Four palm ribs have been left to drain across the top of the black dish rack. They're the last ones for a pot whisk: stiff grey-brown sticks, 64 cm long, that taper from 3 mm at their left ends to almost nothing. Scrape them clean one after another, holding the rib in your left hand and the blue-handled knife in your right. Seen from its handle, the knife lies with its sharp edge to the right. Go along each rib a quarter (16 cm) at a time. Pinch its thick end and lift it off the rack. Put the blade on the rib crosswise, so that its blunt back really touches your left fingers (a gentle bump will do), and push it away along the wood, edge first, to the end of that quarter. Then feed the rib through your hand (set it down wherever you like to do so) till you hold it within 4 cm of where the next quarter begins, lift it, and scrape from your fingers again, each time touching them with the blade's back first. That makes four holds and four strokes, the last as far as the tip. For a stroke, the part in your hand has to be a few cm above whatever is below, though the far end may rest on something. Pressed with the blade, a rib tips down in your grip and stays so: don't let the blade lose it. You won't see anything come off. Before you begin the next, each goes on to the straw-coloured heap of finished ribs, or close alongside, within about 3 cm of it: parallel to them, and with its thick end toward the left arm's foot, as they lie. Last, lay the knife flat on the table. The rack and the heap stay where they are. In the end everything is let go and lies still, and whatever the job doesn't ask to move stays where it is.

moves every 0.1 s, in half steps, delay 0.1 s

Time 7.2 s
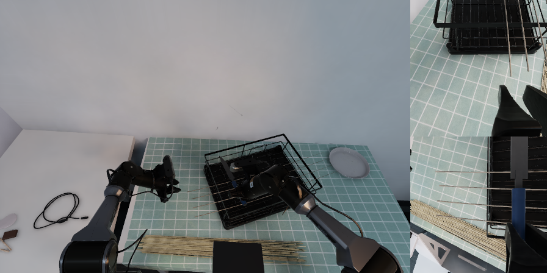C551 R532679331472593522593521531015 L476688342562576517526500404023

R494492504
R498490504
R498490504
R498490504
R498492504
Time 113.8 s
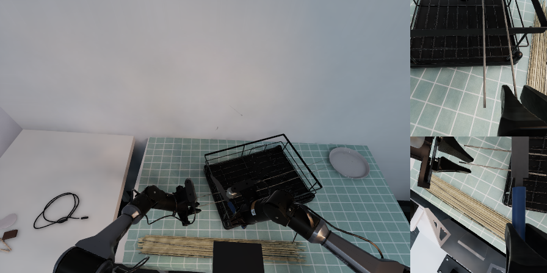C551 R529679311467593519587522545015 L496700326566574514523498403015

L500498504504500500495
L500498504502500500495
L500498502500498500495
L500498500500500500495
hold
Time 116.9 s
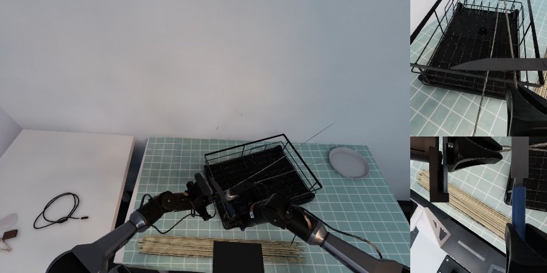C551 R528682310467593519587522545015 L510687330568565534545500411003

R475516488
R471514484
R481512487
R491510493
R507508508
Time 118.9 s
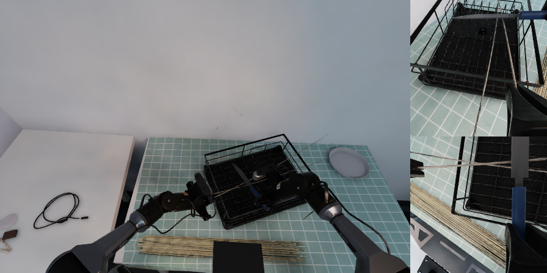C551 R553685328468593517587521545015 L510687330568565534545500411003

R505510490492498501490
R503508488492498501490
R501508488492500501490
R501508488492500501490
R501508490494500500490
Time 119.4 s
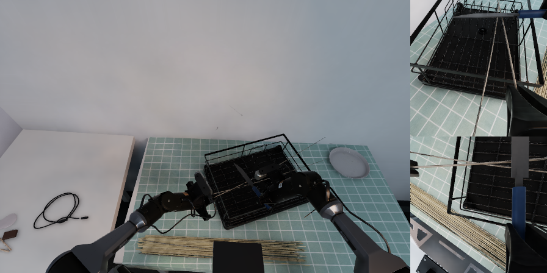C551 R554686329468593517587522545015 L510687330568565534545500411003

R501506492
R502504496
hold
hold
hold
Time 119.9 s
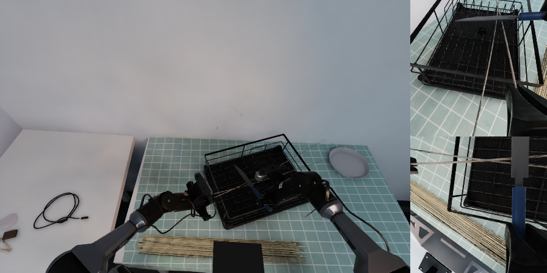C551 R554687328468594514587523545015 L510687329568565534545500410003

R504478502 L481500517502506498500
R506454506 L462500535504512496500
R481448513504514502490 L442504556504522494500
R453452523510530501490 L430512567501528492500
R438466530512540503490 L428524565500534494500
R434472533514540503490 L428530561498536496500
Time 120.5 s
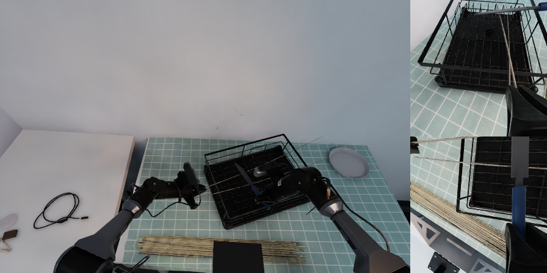C551 R551681328469594514590524537015 L499687340573561530537502407003

R454478529514528503490 L451544540498526498500
R476480524512514503490 L471558518496518498500
R489482519512506501490 L490566499496510500500
R493484519510502501490 L499564492496506498500
R493484519510502501490 L501546492494502498500
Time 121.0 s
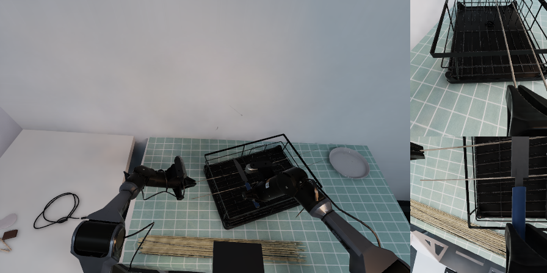C551 R545681329472594520594522525015 L491695348577561521524503403003

R493482517510502503490 L500530494494500498500
R495486512508502503490 L500518496494500498514
R497490508506500502490 L500516494494500498514
R498494504 L499516492494500498508
R500494500 L499516492494500498500
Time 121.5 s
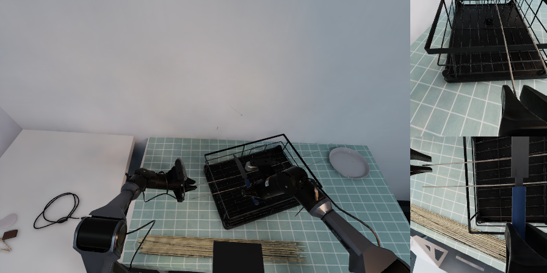C551 R544679332472593524594522525015 L491698348577560520523503403015

L498512494
L500508496
L516484501
L534462506
L565456518496500506506
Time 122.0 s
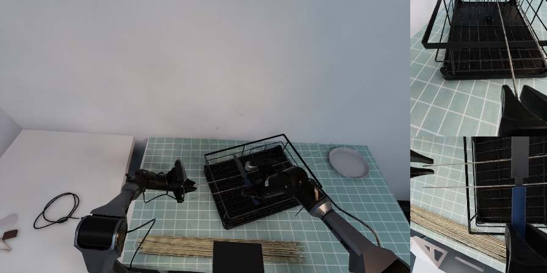C551 R544679332472593524594522525015 L492699348577560519524500403016

L594462524497500514506
L618478532496498524512
L631494539494496528510
L611506536496494526509
L586514530497494520500
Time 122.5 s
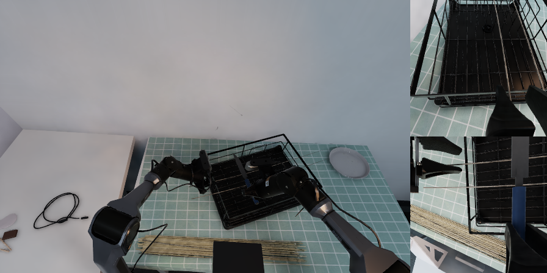C551 R544679332472593525594522525015 L513694353570569516523498403031

L552526520501496512500
L533534518504496506500
L519524513506498504495
L513508509506500502495
L508498503506500500494
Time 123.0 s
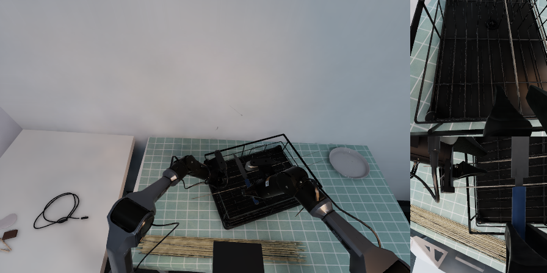C551 R544679332472593525594522525015 L522700356565575515526497403032

L506492504506500500494
L506492504506500500494
L506492502504500500494
L506492502
L504494502
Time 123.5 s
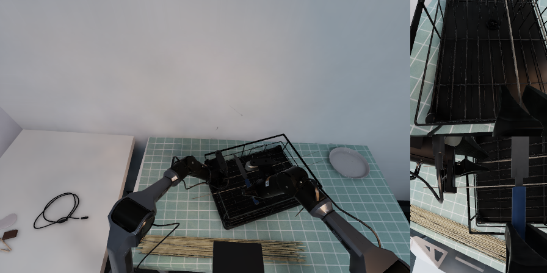C551 R544679332472593525594522525015 L523701356565575516526498403021

L502494502
L500494502
L500494502
L500496502
L500496502
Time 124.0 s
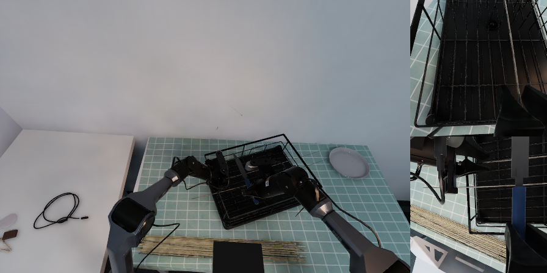C551 R544679332472593525594522525015 L523701356564575516525499403020

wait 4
L500498498500500500495
L500498500500500500495
L500500500500500500494
L500500500500500500494
L500502498500502500495
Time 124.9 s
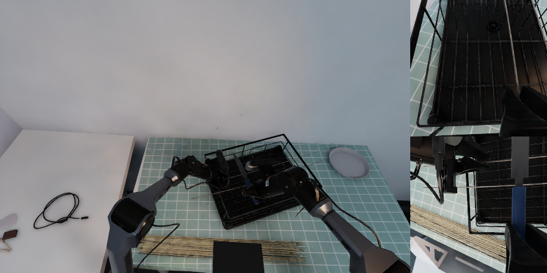C551 R544679332472593525594522525015 L523700356565575517526500403013

L500502498500502500495
L500502498500500500495
L500502498500500500495
L500502498
hold
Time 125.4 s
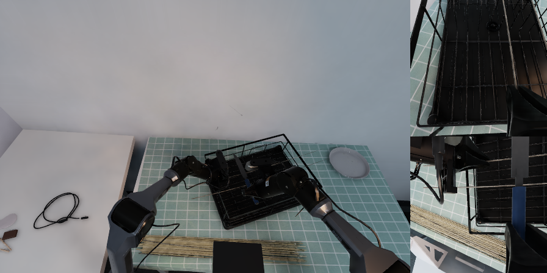C551 R544679332472593525594522525015 L523700356565575517526500403003

hold
L500502500498500500507
R488506505 L500476500501500492500
R477510512 L500450500503500486500
R469514516 L500428500505500482500
R465516522 L498420500503500480500
R475514520 L496446500501500486500
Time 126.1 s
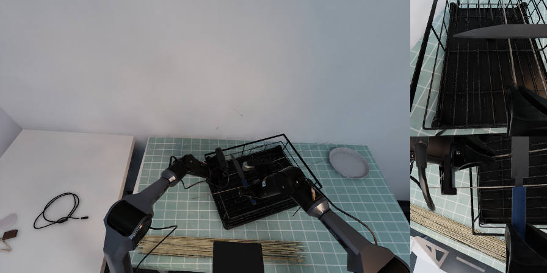C551 R541679332472593524594522526015 L524693356569570519525501403003

R485510515 L498468502499500492500
R493506511 L498486502
R495504510 L498492502
R495504510 L498494504
R495504510 L496494504
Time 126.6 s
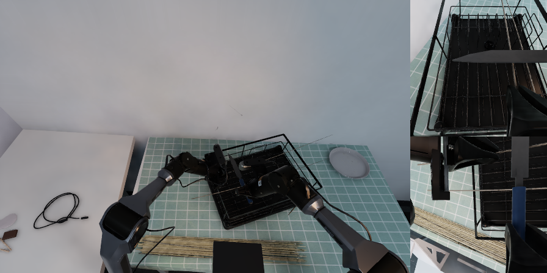C551 R539680333472593524594522525015 L524688356572567519525501403003

R495504508 L496496504
R496504504
hold
hold
hold
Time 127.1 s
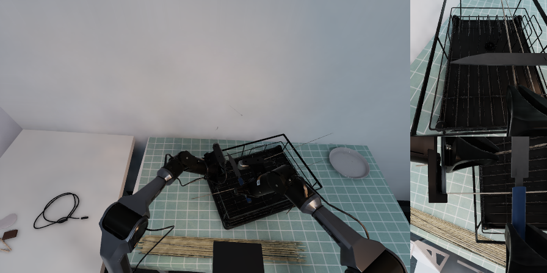C551 R539681334472593525594522526015 L523687356572566519525500403003

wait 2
R496514496
R489528493
R483532489
R481530487
R475520488
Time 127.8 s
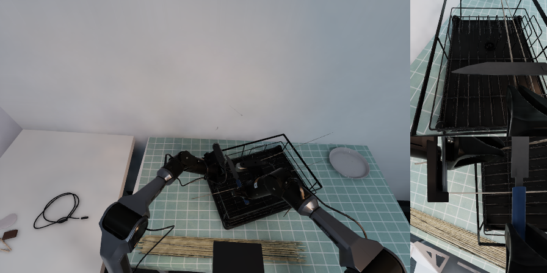C551 R536684333471592525594522526015 L523687356573566519525500403003

R471514488
R479512489
R489508493
R510506503
R529504516
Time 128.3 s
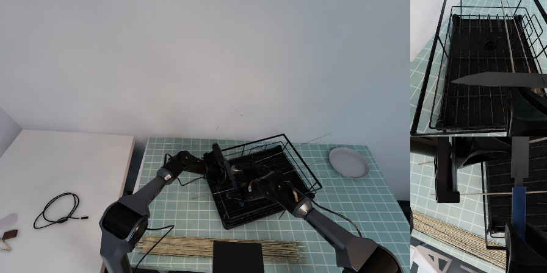C551 R533685333472592527595522524015 L523688357572566519526500403003

R548504525
R562504532
R570506531
R576508529
R580510525494500498490
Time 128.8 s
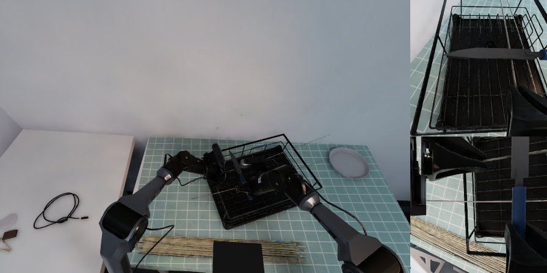C551 R542685340472592528594521526015 L523688357572566519526500403003

R581514518492498499490
R581518514492498501490
R583522512492498501490
R581528512492498501490
R581532512492498501490
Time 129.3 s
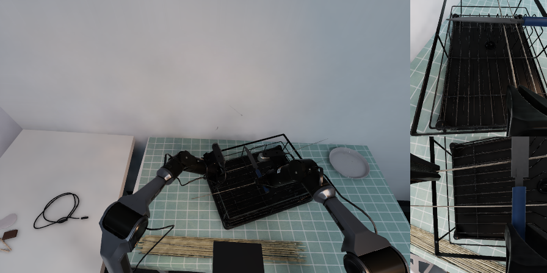C551 R559686346472592528594521525015 L523688357572566519526500403003

R573530509492498503490
R565528508492498503490
R540522499492498503490
R518514493492498503490
R503510488494498502490
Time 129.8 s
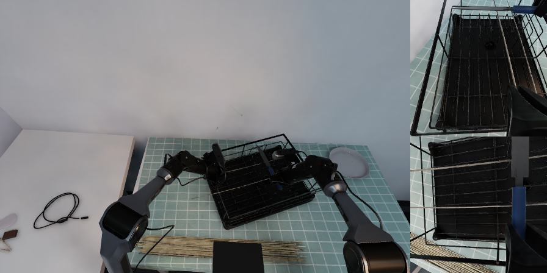C551 R572690350473592527595521525015 L523688357572566519526500403003

R499508486494498502490
R499506486494498504490
R499506488494498504490
R499506488494500502490
R499504490
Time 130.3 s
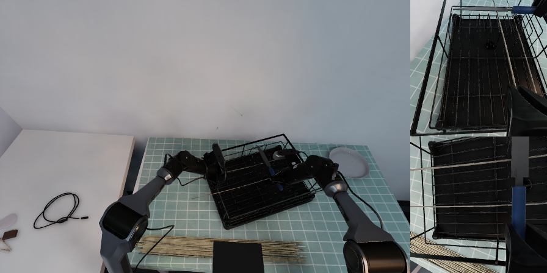C551 R573690350472592526594522526015 L523688357572566519525500403003

R500504494
hold
hold
hold
R508484499 L494518496502500494500
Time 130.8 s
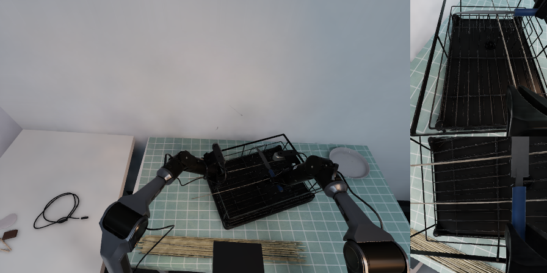C551 R572691349471593524594522526015 L523688357572566519525499403003

R514468497 L485536491503500488500
R525446480502504500490 L481550493503500490500
R530428468504506500490 L478558500
R530426466508508499490 L482558505500496506500
R528432470508508499490 L486560505497496516500
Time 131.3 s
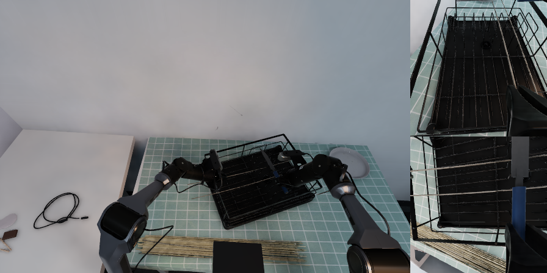C551 R575685344471593522594524523015 L522693354577561518523500403003

R519454485508504497490 L488550505495496514500
R512472495506502498490 L490538503495498512500
R508482503506502498490 L492530503495500508514
R506484506508502497490 L494526502496500506514
R507484508508502497490 L494524502496500506508
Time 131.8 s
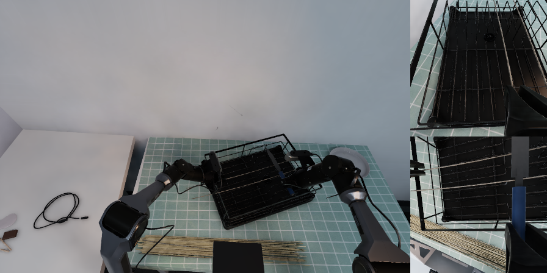C551 R578680340470593523595525521015 L521697355573565519525501403012

R507484508508502497490 L494520502
R507486508506500498490 L496516502
R504490506 L498510500
R502494504 L512488505
L527466508
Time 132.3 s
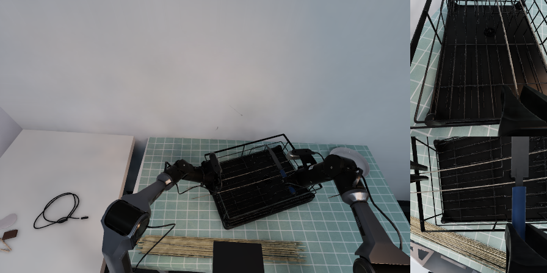C551 R578678341471593525595523521015 L520700355572567518525500403016

L555462516500498502505
L573468519498498504505
L604482527495496508513
L625492533493494511511
L629498533493494513514
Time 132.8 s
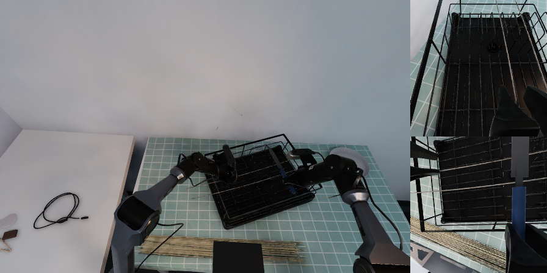C551 R578678341472593525595523521015 L535693361570569520527501404028

L620502530493494513509
L590512522493496513508
L563518516495496510500
L535530510496498506500
L522538504
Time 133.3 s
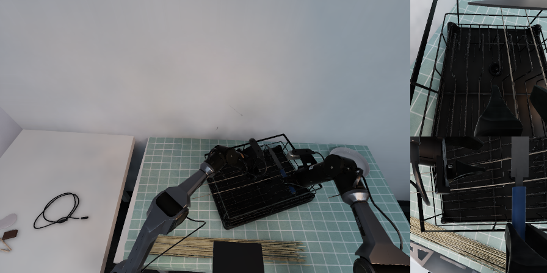C551 R578678341472592525595523521015 L556696367564574519529500404042

L510528501498500502495
L506512502500500500495
L506496502502500498494
L504490502504500498494
L504490502504500498494
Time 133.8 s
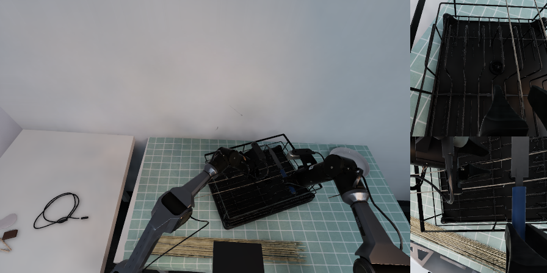C551 R578678341472592525595523521015 L558701367563576518529498404036

L504490500502500498494
L502492500502500498494
L502494500502500500494
L502494500502500500494
L500494498500500500494
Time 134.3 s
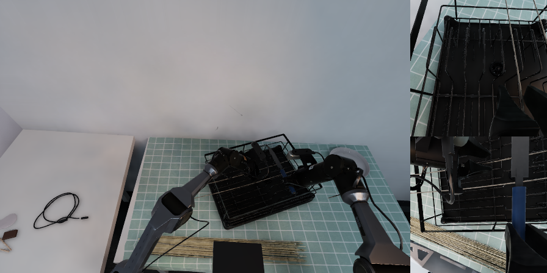C551 R578678341472592525595523521015 L558701367563575519529499404024

L500496500
L500496500
L500496500
hold
hold
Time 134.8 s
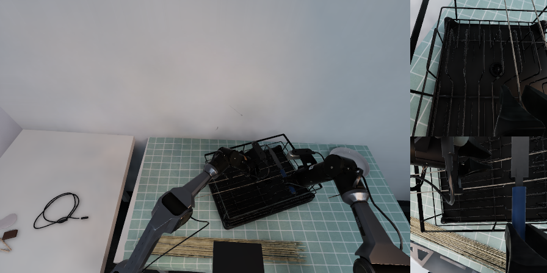C551 R578678341472592525595523521015 L559700367563575519529499404020

hold
hold
hold
hold
hold
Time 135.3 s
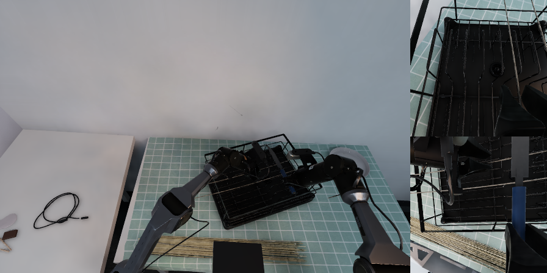C551 R578678341472592525595523521015 L559700367563575519529499404020

L498500500500500500495
L498500500500500500495
L500502500500500500494
L498502500500500500494
L498500500500500500495
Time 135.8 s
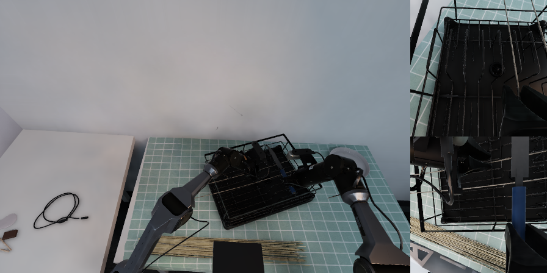C551 R578678341472592525595523521015 L559700367563575519529499404012

L500502500500500500495
L500500500500500500495
hold
hold
hold
